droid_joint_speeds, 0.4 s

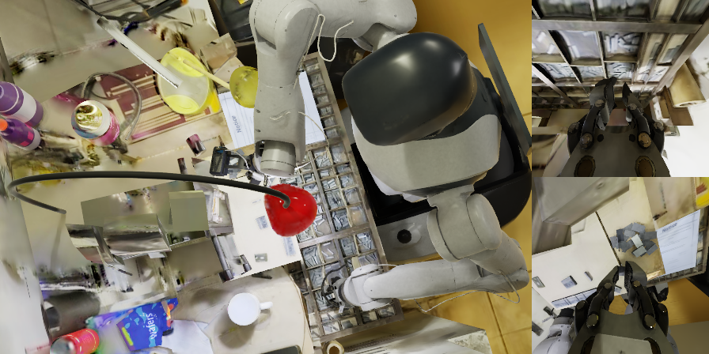R joints 50 -90 -51 -112 142 35 -26, 368 -60 143, 29 -8 -95, -45 -89 -6, 9. L joints 112 -68 -89 -116 -111 -10 63, 259 314 -69, 32 1 -95, 0 100 0, 8. Camera 419 219 1805, -5 -15 -99, -95 32 0

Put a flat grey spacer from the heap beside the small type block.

[0.00, -0.24, 0.15, -0.09, -0.33, -0.20, -0.16, 0.95, 0.00, 0.00, 0.00, 0.00, 0.00, 0.00, 0.00, 0.94]
